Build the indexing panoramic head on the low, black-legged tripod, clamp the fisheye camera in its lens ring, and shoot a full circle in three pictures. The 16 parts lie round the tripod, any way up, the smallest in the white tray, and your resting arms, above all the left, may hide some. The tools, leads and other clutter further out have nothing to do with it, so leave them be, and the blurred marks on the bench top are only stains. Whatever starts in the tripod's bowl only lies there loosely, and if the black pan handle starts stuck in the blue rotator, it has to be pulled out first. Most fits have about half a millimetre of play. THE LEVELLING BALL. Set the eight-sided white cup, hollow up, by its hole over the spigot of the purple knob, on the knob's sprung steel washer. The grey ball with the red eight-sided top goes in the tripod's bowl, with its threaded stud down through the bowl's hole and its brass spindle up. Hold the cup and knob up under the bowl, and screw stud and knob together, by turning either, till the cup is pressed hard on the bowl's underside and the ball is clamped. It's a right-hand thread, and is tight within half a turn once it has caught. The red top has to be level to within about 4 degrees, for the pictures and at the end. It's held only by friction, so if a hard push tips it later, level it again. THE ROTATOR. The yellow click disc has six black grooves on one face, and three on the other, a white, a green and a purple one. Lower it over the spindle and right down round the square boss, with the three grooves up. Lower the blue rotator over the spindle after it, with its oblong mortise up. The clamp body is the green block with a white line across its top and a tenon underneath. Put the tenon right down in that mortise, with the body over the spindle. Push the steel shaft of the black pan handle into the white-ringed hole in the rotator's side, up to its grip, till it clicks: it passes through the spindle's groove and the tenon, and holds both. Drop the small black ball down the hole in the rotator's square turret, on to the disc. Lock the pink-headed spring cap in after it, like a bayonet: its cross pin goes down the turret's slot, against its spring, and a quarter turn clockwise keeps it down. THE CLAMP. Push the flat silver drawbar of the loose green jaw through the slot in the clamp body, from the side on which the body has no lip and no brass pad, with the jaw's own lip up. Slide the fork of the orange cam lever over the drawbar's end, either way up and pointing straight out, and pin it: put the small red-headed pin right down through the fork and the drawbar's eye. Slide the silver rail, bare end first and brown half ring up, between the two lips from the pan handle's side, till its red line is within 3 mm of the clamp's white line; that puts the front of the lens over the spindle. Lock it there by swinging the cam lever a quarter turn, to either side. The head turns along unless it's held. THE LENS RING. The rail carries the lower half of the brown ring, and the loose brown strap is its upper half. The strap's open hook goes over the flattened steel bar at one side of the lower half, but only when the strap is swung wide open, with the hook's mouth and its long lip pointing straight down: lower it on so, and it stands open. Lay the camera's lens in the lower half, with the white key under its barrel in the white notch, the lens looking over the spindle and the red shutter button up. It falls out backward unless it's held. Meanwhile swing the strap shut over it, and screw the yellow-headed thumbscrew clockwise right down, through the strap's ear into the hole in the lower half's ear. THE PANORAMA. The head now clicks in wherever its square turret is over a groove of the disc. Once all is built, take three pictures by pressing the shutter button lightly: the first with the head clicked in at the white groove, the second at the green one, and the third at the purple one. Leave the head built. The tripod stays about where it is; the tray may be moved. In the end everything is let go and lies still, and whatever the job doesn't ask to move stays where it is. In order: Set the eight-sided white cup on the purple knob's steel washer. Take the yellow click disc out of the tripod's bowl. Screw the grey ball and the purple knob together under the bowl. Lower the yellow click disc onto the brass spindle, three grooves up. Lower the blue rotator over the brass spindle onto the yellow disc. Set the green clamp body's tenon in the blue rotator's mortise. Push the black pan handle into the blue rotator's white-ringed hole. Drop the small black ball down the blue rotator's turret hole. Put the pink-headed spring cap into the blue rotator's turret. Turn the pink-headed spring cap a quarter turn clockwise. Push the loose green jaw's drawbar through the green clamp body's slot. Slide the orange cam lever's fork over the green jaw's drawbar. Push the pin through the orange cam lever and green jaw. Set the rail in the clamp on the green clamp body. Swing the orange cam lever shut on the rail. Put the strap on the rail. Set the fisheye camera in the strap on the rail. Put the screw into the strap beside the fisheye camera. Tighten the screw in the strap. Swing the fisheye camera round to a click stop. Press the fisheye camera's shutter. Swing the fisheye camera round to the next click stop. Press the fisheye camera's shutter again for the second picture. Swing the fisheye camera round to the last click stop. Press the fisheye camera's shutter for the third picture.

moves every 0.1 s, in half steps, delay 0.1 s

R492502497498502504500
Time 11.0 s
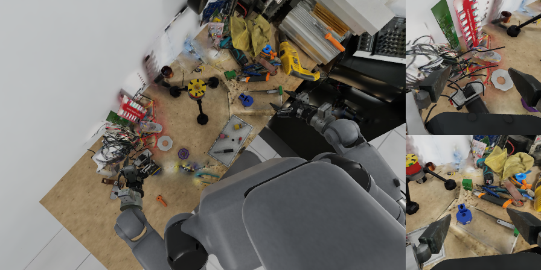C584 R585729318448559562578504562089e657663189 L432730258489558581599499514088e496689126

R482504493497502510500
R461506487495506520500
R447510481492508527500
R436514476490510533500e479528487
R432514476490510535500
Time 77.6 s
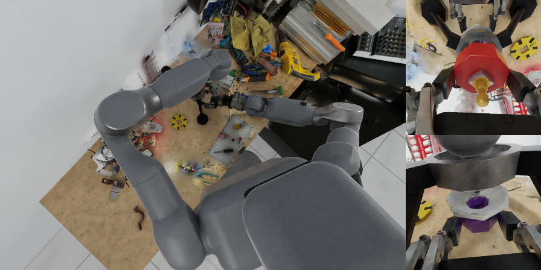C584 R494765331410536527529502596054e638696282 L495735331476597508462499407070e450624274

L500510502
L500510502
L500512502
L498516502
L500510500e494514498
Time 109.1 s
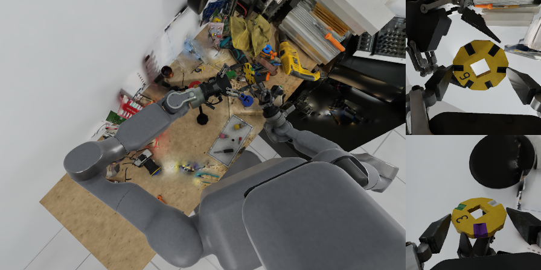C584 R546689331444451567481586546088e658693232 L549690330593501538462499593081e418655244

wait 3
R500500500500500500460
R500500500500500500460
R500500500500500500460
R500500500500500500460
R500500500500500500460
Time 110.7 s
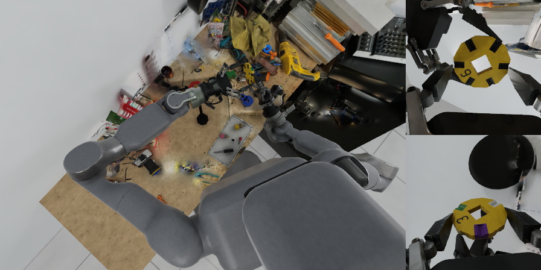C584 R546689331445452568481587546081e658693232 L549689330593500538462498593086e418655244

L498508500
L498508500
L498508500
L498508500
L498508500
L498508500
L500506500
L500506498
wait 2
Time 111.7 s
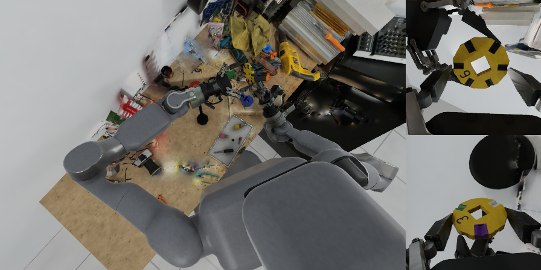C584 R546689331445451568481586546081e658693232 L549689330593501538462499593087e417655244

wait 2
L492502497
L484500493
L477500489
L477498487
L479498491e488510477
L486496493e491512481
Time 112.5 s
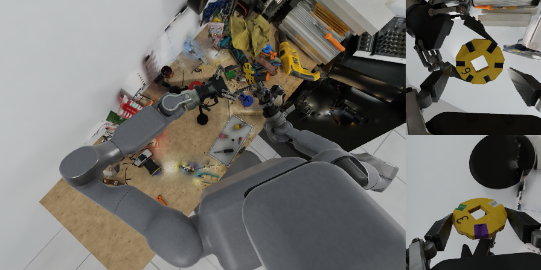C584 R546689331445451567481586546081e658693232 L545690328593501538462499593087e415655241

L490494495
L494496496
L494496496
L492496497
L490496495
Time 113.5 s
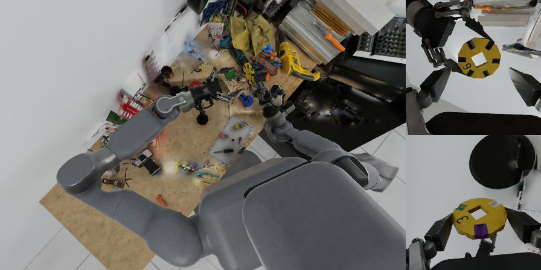C584 R546689331445451567481586546081e658693232 L540690327593501538462499593087e413657236

hold
L502496500
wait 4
R494504500504498496490 L488502497
R488506501505498490490 L478504493498498502500
R478514503509498483490 L449510493497494508500
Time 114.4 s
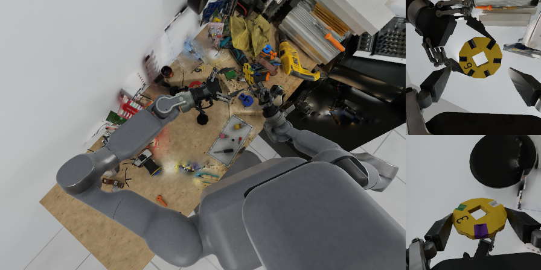C584 R544689331442452566483586548081e658693233 L539690326593501538462499593087e412656233

R472518502511496479490 L435514488495494512500
R478516503509498483490 L441512492495494510500
R480516505509498483490 L445514492495494512500
R474518506511498479490 L437518488493494514500
R472518506513498477490 L425518491493492516500e482484439
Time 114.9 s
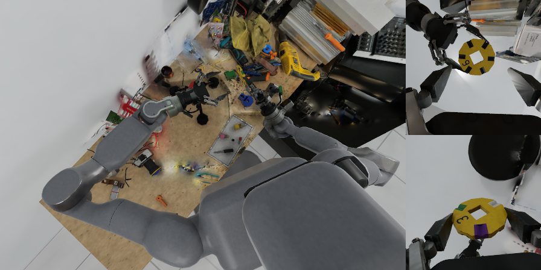C584 R538693330433456559495583556081e659692238 L523694323590514542457499590087e407651223

R484510505507498487490 L453510493497496510500e489496461
R484512505507498487490e496504506 L456506495497494508500
R478518505509498481490e497504508 L443516490493494513500
R477516510511498479490 L425518491493492516500
R487508509507500487490 L454510495497494510500
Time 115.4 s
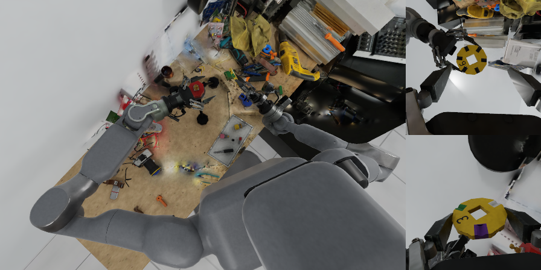C584 R531697330425462554506578563081e659691242 L509698321585526546453499588087e404647212

R484510507507500487490 L453510493497494510500
R478518503511498483490 L441518490493494514500
R474516506513496479490 L423518491493492516500
R484512507507500487490 L454510495497494510500e498498470
R484510505507500487490e497502508 L452512495495494510500e498502470
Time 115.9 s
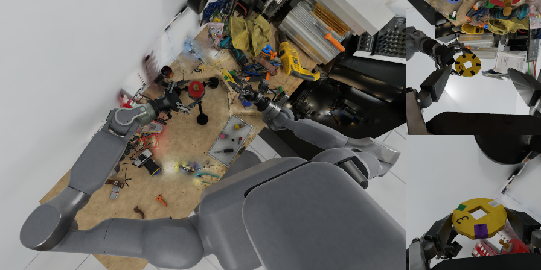C584 R526699330419468549514571569081e659691247 L495702319579537549449497586087e403644203

R478514503509498483490 L441514492493494513500
R474512508511498481490 L423516493495490514500
R484504507507498487490 L450508497497494510500
R482508505509498485490 L452510495495494510500
R474516506513498479490 L439516492495494514500
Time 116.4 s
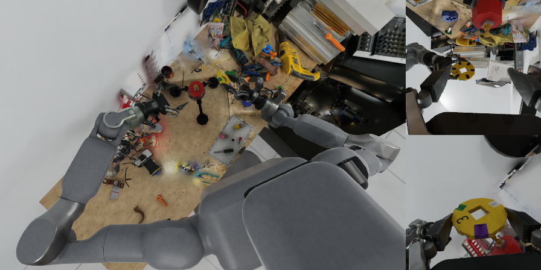C584 R521703330414477545522562575081e659690251 L483705317573548549445497584087e403643196

R472512506511498481490 L431516493495492514500
R468512504515496479490 L446512496495494510500
R460518505518496473490 L458510497497494508500
R458520507518496469490 L474506500498496504500
R456516505518496471490 L488502499
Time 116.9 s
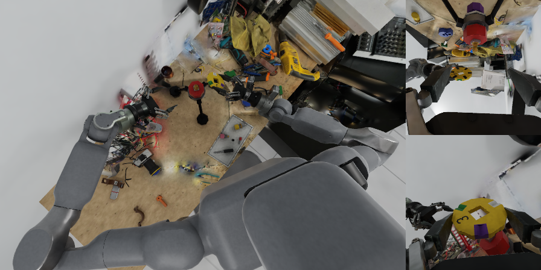C584 R513709330409491539531547583081e657690256 L472708315566556551442495581087e403641192

R456514505520494471490e482512527 L496500500
R456514507520494471490
R456512509518496473490
R454512507518496473490
R456510505518496475490
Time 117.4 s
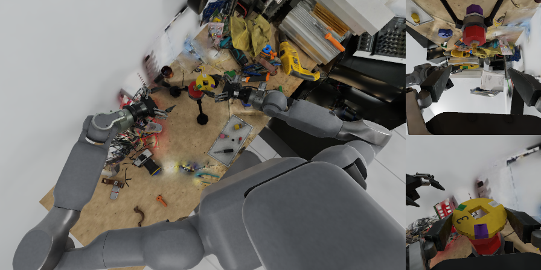C584 R503716331407512534536523591081e653692264 L471708315566556551442495581087e403641191

R462506507517498479490
R470504506513498483490
R478504503507498489490
R484504505506500494490
R488506507506500494490
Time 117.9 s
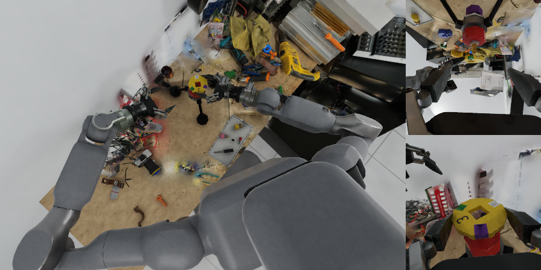C584 R495720331409524533535506593081e648695270 L471708315566556551442495581087e403641191

R490506507504500494490
R491506509504500496490
R493506509e490512497
R496510506502502498490
R498508506
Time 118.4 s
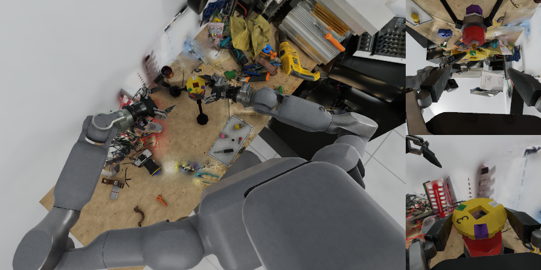C584 R493722331409527532534501594081e646696271 L471708315566556551442495581087e403641191

R501504508
R500502506
R500500506
R500498506
R500498506
R500498504
R500498504
R500498504
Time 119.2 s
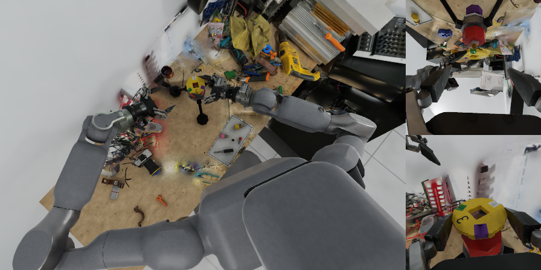C584 R493723331410528533535501594081e645697271 L471708315566556551442495581087e403641191

hold
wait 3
R500506502
R500512502
R500520500
R500522496
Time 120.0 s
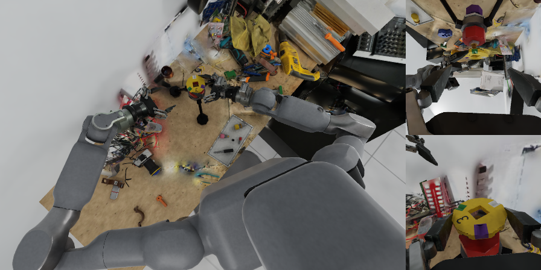C584 R493724332410527534535501594081e645698271 L471708315566556551442495581087e403641191

R500520494
R500516494
R500516496
R500516496
R500516496
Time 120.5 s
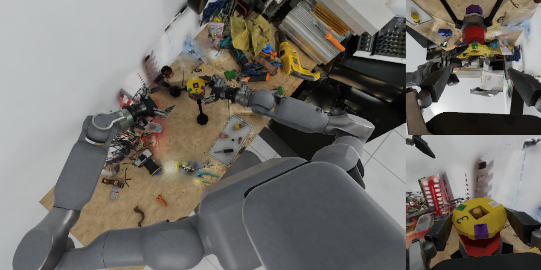C584 R493727332410527534535501593081e645698270 L471708315566556551442495581087e403641191

R500512494
R500506496
R500504496
R500502496
R498502496
R498502496
R500502496
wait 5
R500502498
R500504498500500502490
R500506498
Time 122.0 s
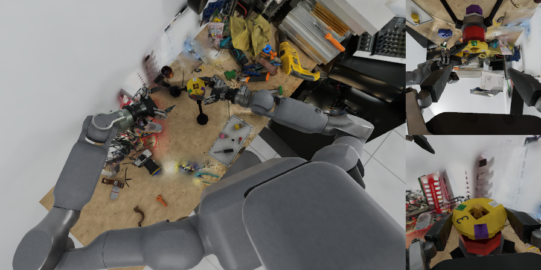C584 R493729332410527533535501594081e645699270 L471708315566556551442495581087e403641191

R500510500
R500506500
R500506500
R500506498
R498508498
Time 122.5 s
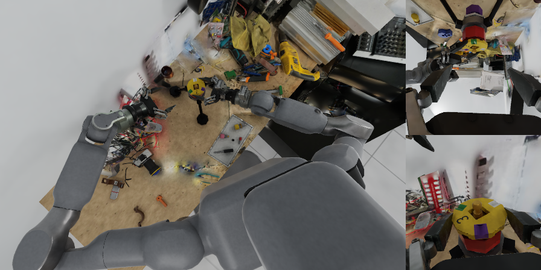C584 R494730332410527534535501594081e645699269 L471708315566556551442495581087e403641191

R498508500
R498508500
R500510500
R500500500
R500500500
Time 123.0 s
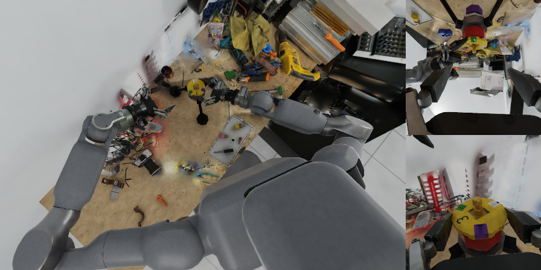C584 R493732331410527533535501594081e644699269 L471708315566556551442495581087e403641191

hold
hold
hold
R500496500500500500514
R500498500500500500508
R500498500500500500507
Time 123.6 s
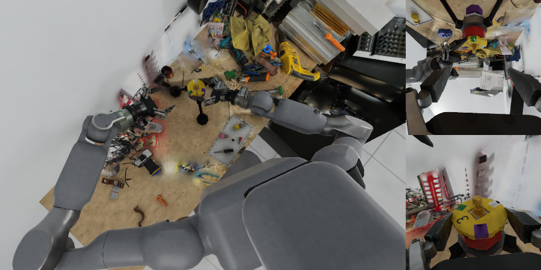C584 R493731331409526533535501594085e644699269 L471708315566556551442495581087e403641191

R502506502
R502506502
R502506502
R502504502
R502504502
hold
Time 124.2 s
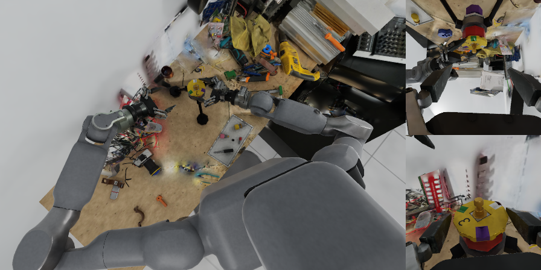C584 R493731331410527533535502594088e645699269 L471708315566556551442495581087e403641191

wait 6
R508498497
R516494495
R533488486
R549486479
R565494480500498498500
R571502481500494498500
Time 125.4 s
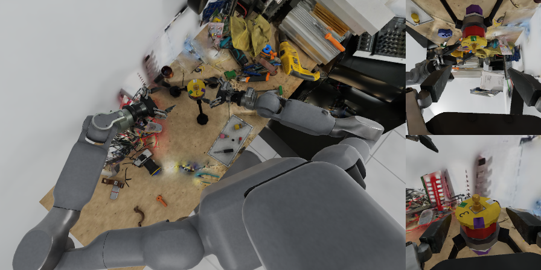C584 R501729329409526533535502594088e651693267 L471708315566556551442495581087e403641191

R547506487
R548518493500494494500
R556524492500490494500
R568530499499490492500e532452494
R570536499497490492493e528456492
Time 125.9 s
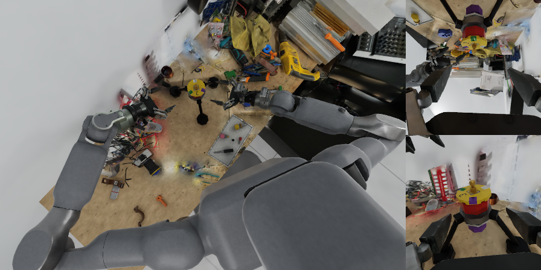C584 R516732326408530526527500596088e661679266 L471708315566556551442495581087e403641191

R570536501499490492493
R572540503499488490494
R546528501498494494500
R546526503500494494500
R556530496500490494500
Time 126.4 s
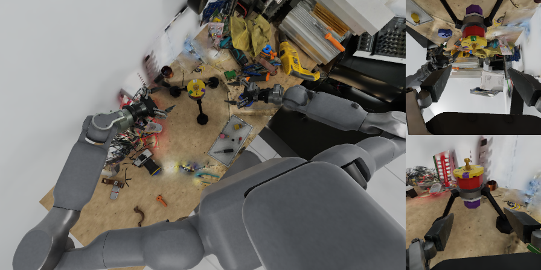C584 R530739326408534518519500598081e666670266 L471708315566556551442495581087e403641191

R572538503499488492500
R548526503498494494500
R548526505498494494500
R556530498500490494500
R572540503499490490500
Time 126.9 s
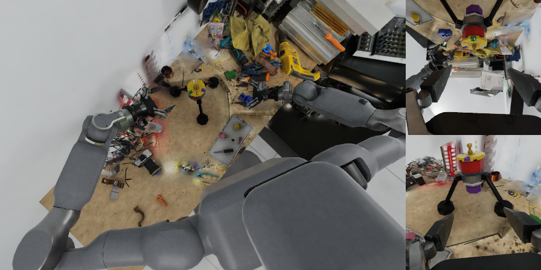C584 R543745326408538509510500599081e667665267 L471708315566556551442495581087e403641191

R546528499498494494500
R546526499498492494500e502502494
R556530494498488494500
R571536505499490492500
R544526505500494496500
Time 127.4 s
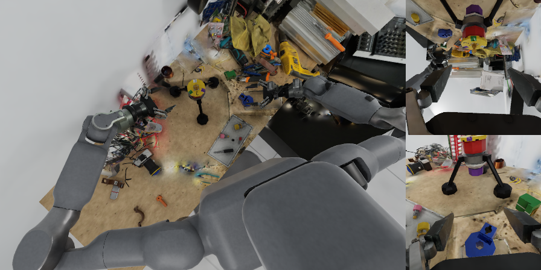C584 R558752326410544500501501600081e668664267 L471708315566556551442495581087e403641191

R542524505500494496500
R546524499500492496500
R550528501500492494500
R540522499500494494500
R524516500
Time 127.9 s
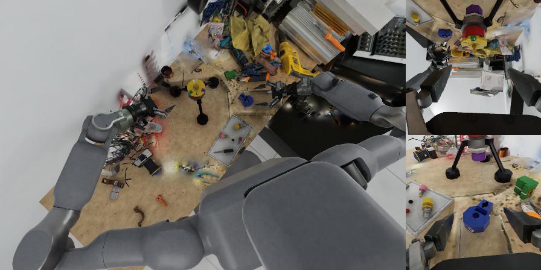C584 R567757326412547495495501600081e667664267 L471708315566556551442495581087e403641191

R518516497498496498500
R516516497498494498500
R514516499
R510512499500498498500
R510512495
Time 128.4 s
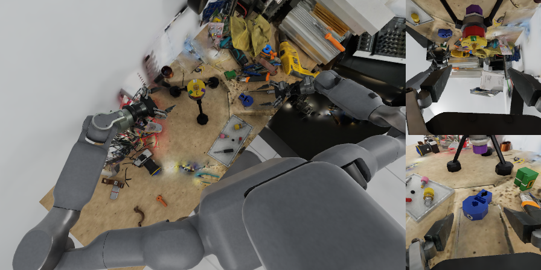C584 R573761326413549492492502600081e666667268 L471708315566556551442495581087e403641191

R508510497500496498500e496518494
R506510496e496518494
R498508500
R494510496
R494508496
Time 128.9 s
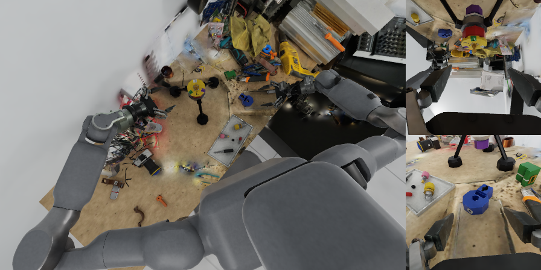C584 R574763326414550491490501600081e666669267 L471708315566556551442495581087e403641191

R496504498
hold
R498502496
R498502496
R500502496
R500502496
R498500496
hold
R498502496
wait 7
R494504498
R488508499500500498500
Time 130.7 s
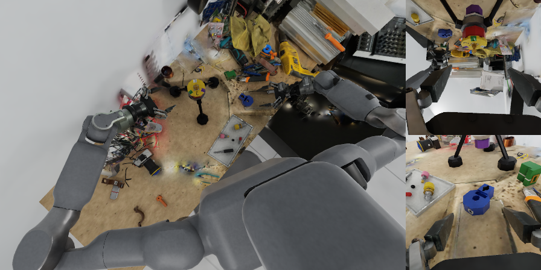C584 R573764326414550490490502599081e665670267 L471708315566556551442495581087e403641191

R474512498
R462514497500500496500
R460516495
R464512498
R472512500
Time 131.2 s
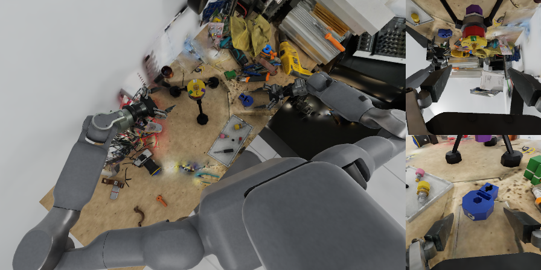C584 R566768325415552490490503599081e664674267 L471708315566556551442495581087e403641191

R482506501
R488504503
R488506503
R486506501
R488506501
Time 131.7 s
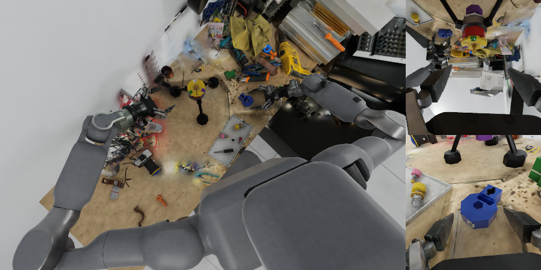C584 R562770324415552490490503599081e662677267 L471708315566556551442495581087e403641191

R490504501
R490504503
R490504503
R494502502
hold
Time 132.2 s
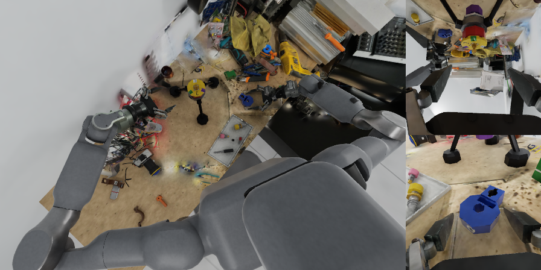C584 R560771324415552490490503599081e661679267 L471708315566556551442495581087e403641191

hold
hold
R500500502502500500460
R500500502502500500460
R500498500500500500460
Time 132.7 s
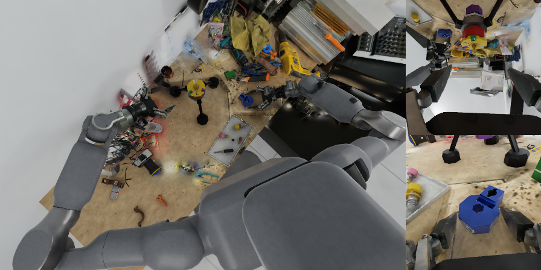C584 R560771324415552491490502599064e661679267 L471708315566556551442495581087e403641191

R500498500500500500460
R500498500500500502460
R500498500500500502460
hold
hold
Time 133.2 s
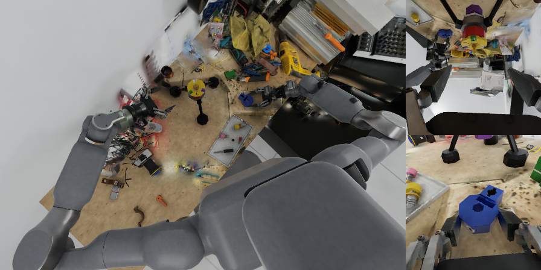C584 R560771325415552491490502600056e661679267 L471708315566556551442495581087e403641191

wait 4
R498490500
R498482500
R494460502500504502490
R488442507500510504490
R476428504503518508490
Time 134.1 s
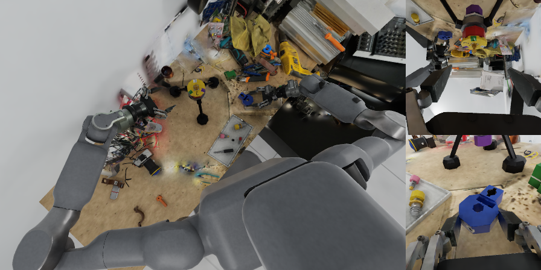C584 R558764325413550494494502600056e664674266 L471708315566556551442495581087e403641191

R468422500501526510490
R461422493499528512490
R457422493501530514490e523442484
R453422491501530514490e519450487
R451424489497532514490
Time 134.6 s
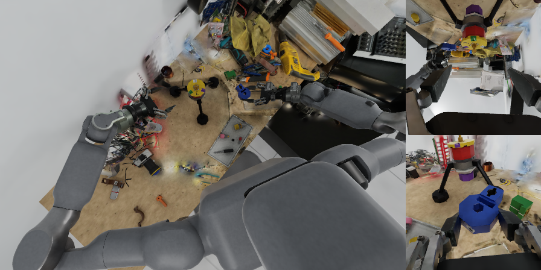C584 R550747328410540517520502598056e669662264 L471708315566556551442495581087e403641191

R447430491495532512490
R445434492495532510490
R439436494495532508490
R435436494493532509490
R432442497492532507490
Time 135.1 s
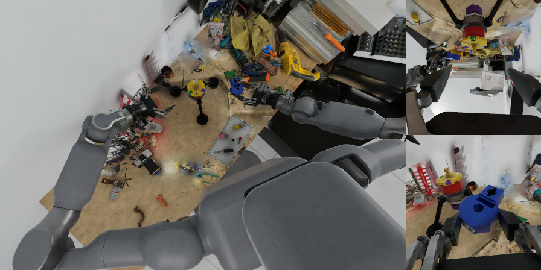C584 R537731329419535546552509585056e670661260 L471708315566556551442495581087e403641191

R428444499492534505490
R448458497496520506490
R440460498496516506490
R438476508492526497490
R440466500494518502490e428616479
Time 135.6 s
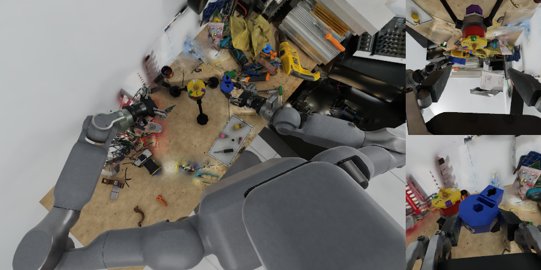C584 R525726330434541562572513568056e660684253 L471708315566556551442495581087e403641191

R434462498498516502490e411612490
R436482508497524492490
R426474501496518498490
R424470501500514496490
R434480506501516490490e381562548
